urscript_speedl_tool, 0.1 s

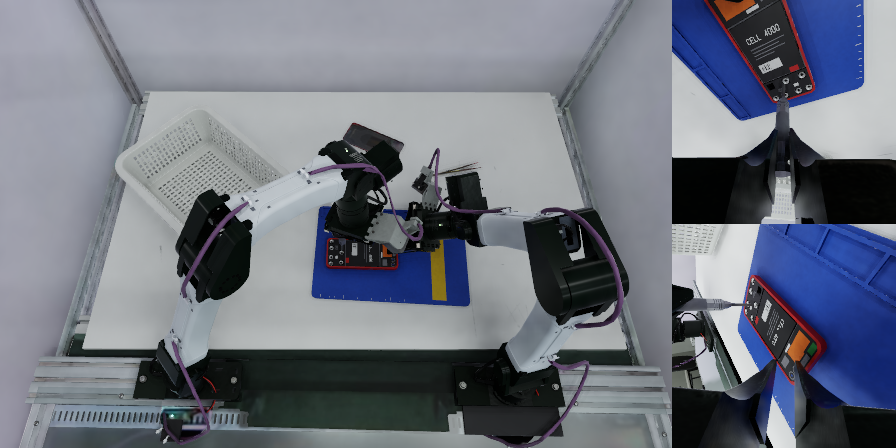R 123 907 438, -79 58 21, 62 73 31, 23. L 7 842 438, 11 99 -4, -41 1 -91, 14. Camera 946, -1 88 48, 100 1 0

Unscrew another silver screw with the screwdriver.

speedl(in_tool([0.006, 0.005, 0.003, 0.00, 0.00, 0.00]), a=5) # right
rq_move(192) # right
speedl(in_tool([0.000, 0.000, 0.000, 0.00, 0.00, 0.00]), a=5) # left
rq_move(255) # left
